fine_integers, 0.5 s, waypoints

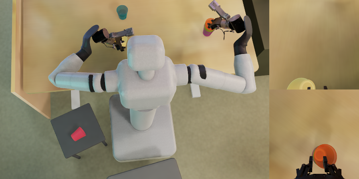R 406 -444 185, 52 26 -81, 59 -80 12, 24. L 362 94 83, 16 -48 -86, -99 -10 -13, 32. Camera -450 96 1760, 29 -3 -96, -9 -100 0
40550,-44360,18506,-27531,-9567,-9364,2420,36158,9401,8328,20536,-19239,6671,3187

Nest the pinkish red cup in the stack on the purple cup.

40563,-44354,18528,-27536,-9566,-9352,2604,30766,9160,10542,19966,-15256,8353,3190
